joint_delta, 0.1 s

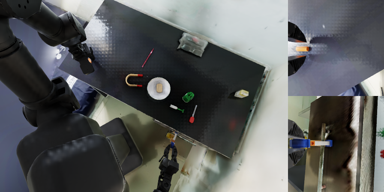R joints 35 -36 6 -136 -15 36 12, 316 -157 -110, 62 48 -62, 61 -79 0, 18. L joints 9 159 -58 -141 26 -2 -5, 142 505 32, 1 17 -98, -100 6 0, 26. Camera 228 19 808, 11 19 -98, 87 -49 0

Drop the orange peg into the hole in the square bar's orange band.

R500500500500500500500482 L510486506501502515506501
